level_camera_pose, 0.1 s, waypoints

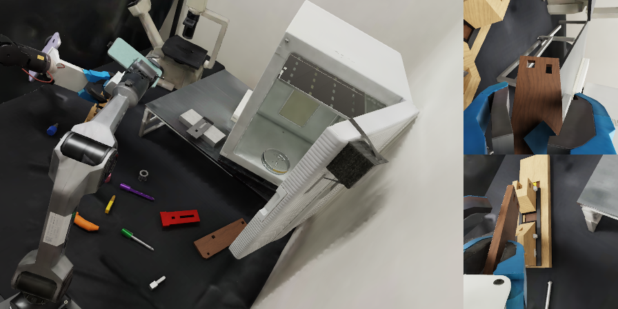R -140 679 833, -23 76 61, 94 33 -7, 10. L -157 682 875, 70 45 55, 34 -89 29, 67. Camera 867, 26 66 71, 93 -37 0
R465670458477576561594533493010 L461671469570545555534411529067

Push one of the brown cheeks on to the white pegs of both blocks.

R465669458477576561594534493000 L457669466570546555536411529068
